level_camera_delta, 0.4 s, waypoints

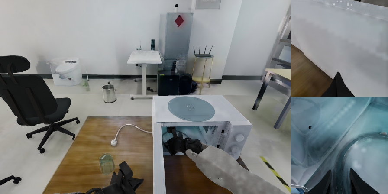R 119 623 588, -46 56 68, 83 -1 56, 26. L -20 508 302, 75 34 57, 60 1 -80, 0. Base. Camera 692, 0 48 88, 100 0 0

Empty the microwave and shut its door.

R497509503500500501501 L500500500500500500500 B500500500
